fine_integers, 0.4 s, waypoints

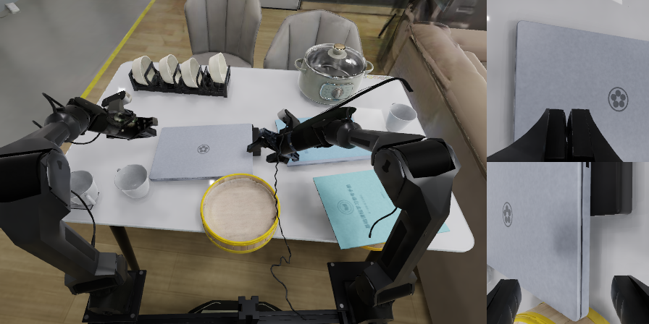R 360 -47 87, 21 70 -68, 5 -71 -70, 61. L 384 281 133, 52 -36 -78, -3 -91 41, 0. Camera -134 1 695, 60 0 -80, 3 -100 2
36028,-4696,8693,-23411,432,-2778,6101,38418,28095,13330,26247,1207,7412,0

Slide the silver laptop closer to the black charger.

34814,-4021,7807,-23128,582,-1838,6160,38417,28095,13328,26246,1208,7411,0
